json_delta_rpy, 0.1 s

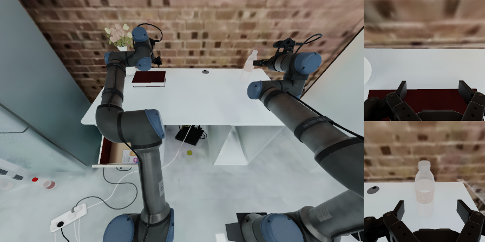R 750 -398 179, 91 0 -42, 0 -100 0, 88. L 924 279 72, 58 1 -81, 2 -100 0, 87. Camera 3 74 529, 65 -1 -76, -1 -100 0

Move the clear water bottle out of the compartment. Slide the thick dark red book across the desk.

{"right": {"position": {"x": 7.0, "y": 1.6, "z": -4.6}}, "left": {"position": {"x": 2.8, "y": 0.2, "z": -4.3}}}
